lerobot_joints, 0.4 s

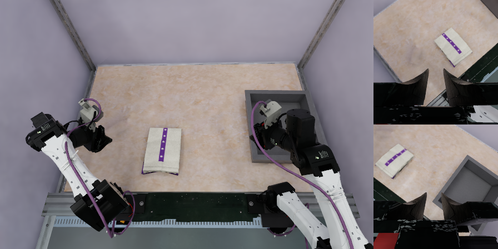R joints 13 39 52 -48 -17 -14, 199 -215 227, 68 47 -56, 58 -82 1, 40. L joints 43 61 65 -86 54 78, 196 326 221, 62 -52 -59, -64 -77 2, 40. Camera -173 7 947, 50 3 -87, 1 -100 -3
{"right_j1.pos": 13.4, "right_j2.pos": 39.1, "right_j3.pos": 51.7, "right_j4.pos": -48.5, "right_j5.pos": -17.2, "right_j6.pos": -13.5, "right_grip.pos": 45, "left_j1.pos": 43.3, "left_j2.pos": 61.0, "left_j3.pos": 65.3, "left_j4.pos": -85.5, "left_j5.pos": 54.4, "left_j6.pos": 78.2, "left_grip.pos": 45}

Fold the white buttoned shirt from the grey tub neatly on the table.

{"right_j1.pos": 13.0, "right_j2.pos": 39.2, "right_j3.pos": 51.5, "right_j4.pos": -48.9, "right_j5.pos": -17.6, "right_j6.pos": -13.7, "right_grip.pos": 46, "left_j1.pos": 43.3, "left_j2.pos": 60.9, "left_j3.pos": 65.1, "left_j4.pos": -85.1, "left_j5.pos": 55.1, "left_j6.pos": 78.4, "left_grip.pos": 46}
